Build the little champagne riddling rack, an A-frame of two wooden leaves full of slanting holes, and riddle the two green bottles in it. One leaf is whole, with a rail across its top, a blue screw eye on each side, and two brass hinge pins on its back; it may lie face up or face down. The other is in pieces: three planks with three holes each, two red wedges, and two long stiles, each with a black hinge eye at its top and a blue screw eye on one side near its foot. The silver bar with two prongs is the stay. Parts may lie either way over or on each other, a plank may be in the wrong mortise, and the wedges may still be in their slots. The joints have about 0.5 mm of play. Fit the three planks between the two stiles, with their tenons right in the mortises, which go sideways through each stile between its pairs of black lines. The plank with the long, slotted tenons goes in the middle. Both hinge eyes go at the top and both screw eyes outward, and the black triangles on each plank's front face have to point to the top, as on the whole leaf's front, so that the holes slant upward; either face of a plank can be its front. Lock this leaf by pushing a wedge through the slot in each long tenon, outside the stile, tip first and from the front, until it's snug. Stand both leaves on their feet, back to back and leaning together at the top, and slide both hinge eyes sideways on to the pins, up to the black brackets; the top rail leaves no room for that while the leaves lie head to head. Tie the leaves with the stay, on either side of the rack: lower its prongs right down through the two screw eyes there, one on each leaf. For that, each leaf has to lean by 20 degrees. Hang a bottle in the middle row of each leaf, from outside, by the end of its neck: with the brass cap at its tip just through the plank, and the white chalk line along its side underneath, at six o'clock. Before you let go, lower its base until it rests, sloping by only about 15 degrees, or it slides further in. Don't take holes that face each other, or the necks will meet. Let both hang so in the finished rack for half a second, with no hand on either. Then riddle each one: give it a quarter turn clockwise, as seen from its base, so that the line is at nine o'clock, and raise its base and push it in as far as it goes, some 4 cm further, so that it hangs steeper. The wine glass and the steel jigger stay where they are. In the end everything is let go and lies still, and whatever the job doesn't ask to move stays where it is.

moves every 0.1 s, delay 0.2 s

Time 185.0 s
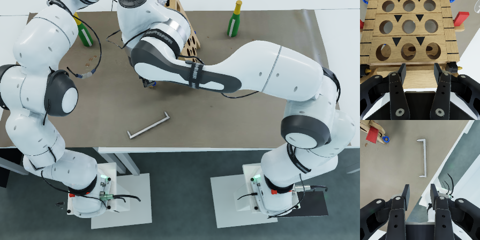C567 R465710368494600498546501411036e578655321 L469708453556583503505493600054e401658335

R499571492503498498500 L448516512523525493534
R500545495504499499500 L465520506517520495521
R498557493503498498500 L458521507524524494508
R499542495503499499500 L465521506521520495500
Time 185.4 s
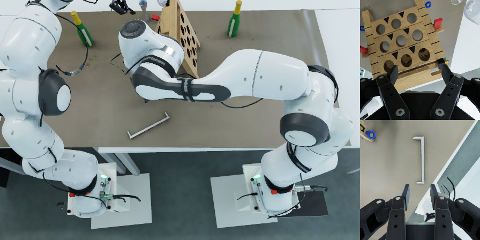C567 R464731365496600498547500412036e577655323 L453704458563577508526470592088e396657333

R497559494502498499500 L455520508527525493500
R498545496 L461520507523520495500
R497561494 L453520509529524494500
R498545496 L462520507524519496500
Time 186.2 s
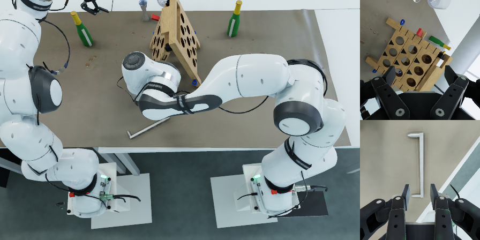C567 R462759362499600499548500413036e574659331 L429704462576563515551427546087e391657332

R498542496501498500500 L454522514533520496500
R499531497 L464523513527515497500
R499529497 L453524517535518497500
R500519498 L463525516527513498500
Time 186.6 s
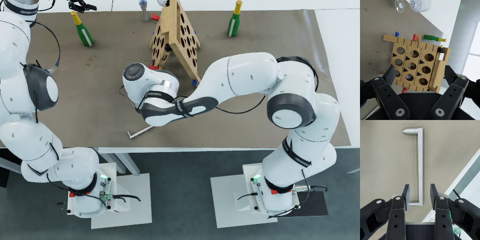C567 R461770361500600499549499413036e571662336 L417703463582554519553416512087e388657332

R500519498 L452524519536517497500
R501513499 L463523517527513498500
R501510499 L449522522538515499500
R502507500 L437522526548516499500
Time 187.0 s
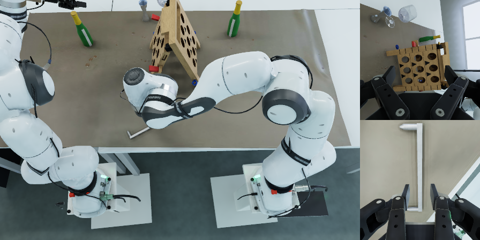C567 R461775360500600498549498413036e569664339 L406703464586545523550416477087e384659335

R502505500 L427526528557516499500
R502504500 L421532529560515500500
R502504500 L428548528553512500500
R502503500 L439562527546509501500
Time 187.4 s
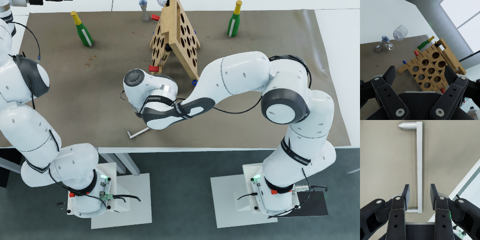C567 R460776360500600498550499413036e569664339 L388703468591529529541441430087e376663342

R503502500 L455582525534506501500
R502500501 L467596522526504501500
R502498501 L475607519520503501500
R502497501 L479611517517502501500
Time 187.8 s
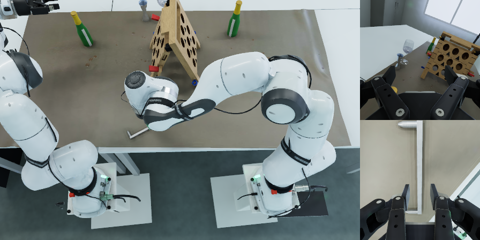C567 R460778360499600499550500413036e569664339 L371718472593518532536474410087e366673352

R502497501 L479613515515502500500
R502497501 L478613513515501500500
R502497501 L479606511514501500500
R502498501 L481598510513501500500
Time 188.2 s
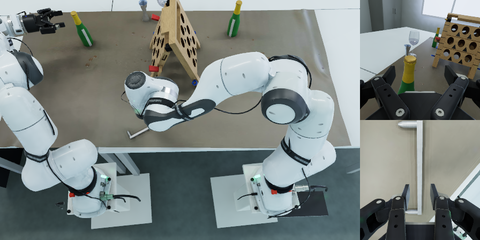C567 R460777360499600499550500413036e569664339 L366745475594514533534488407087e359686361

R502499500 L486580508510501500500
L490564507508501500500
L494546506505500500500
L497534504504500501500
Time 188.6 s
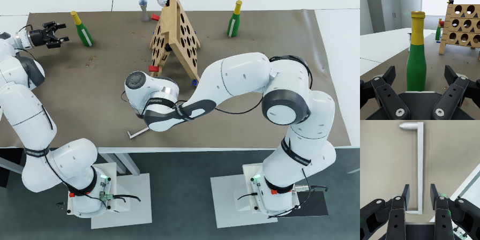C567 R461777360499600500550501413036e569663338 L361765477594510533533497406087e353699367

L499528503
L500526501
L500528500
L501529499
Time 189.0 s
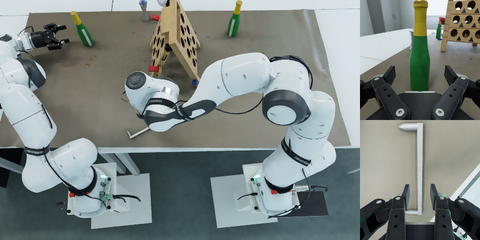C567 R461777360499600500550501413036e569663338 L360767478594509533533499406087e352703368

L500527499
L500520500
L499511502
L498502503
